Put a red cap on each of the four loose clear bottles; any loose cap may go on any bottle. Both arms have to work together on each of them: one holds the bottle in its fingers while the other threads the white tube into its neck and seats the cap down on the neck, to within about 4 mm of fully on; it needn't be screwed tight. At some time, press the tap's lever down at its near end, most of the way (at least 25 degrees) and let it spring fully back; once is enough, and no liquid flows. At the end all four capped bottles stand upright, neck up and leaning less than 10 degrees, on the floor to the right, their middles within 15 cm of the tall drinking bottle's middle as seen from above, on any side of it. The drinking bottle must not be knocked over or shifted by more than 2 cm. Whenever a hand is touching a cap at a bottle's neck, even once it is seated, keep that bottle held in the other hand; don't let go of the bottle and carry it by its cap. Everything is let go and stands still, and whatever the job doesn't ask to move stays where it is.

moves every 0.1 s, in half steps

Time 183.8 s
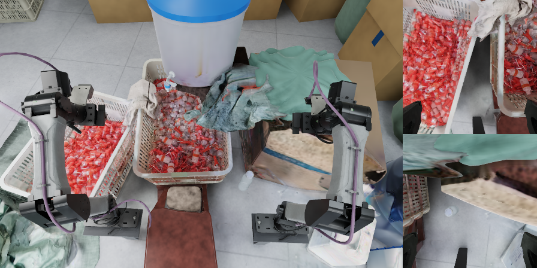C559 R593671358500590544600502496090 L410668363502588547600498500090

L508512501498496498500
L516522505494490498500
L531544510492480495492
L541556515490472495492
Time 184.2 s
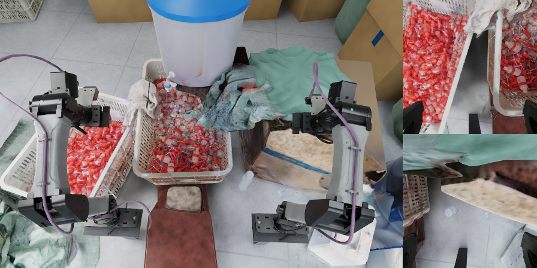C559 R593671358500590544600502496090 L415673363502590543600496502085

L537558517490466495495
L534558521492460495493
L532560524494456494494
L534564523493456492500
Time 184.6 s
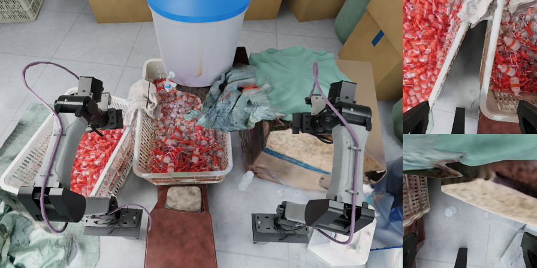C559 R593671358500590544600502496090 L422684365500593536599494516076

L538566521494454494493
L540566521494454494493
L539566517494454496500
L539566515492454499493
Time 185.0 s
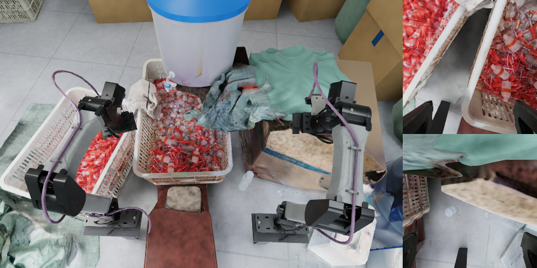C559 R593671358500590544600502496090 L430695367496596529594493533069

L539566515492452501493
L537564513492454501500
L539566511492454501493
L541566509494454498493
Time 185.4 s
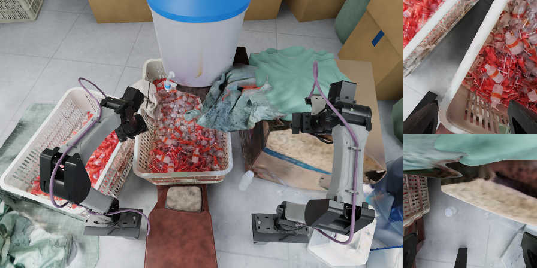C559 R593671358500590544600502496090 L439706368492597522586495550059

L541564509494454500500
L543566507496454498495
L542568505498452498500
L542566503500454498500
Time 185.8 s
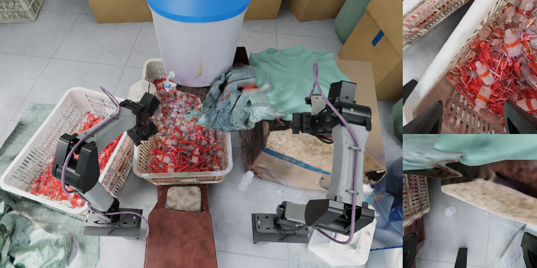C559 R593671358500590544600502496090 L447716370491598517575495566053

L542570499500454498500
L542572499500454498500
L540572497500456498500
L538574493502456498500
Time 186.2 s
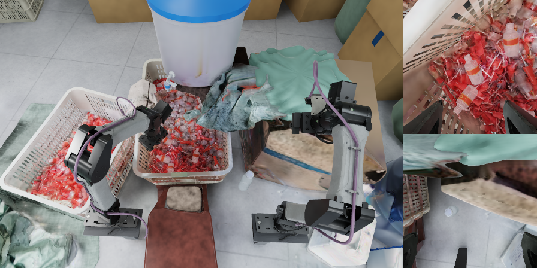C559 R593671358500590544600502496090 L455727370491598515562494579053

L537576489502454498500
L537576485502456498500
L533580485502456498500
L527578486502460498500
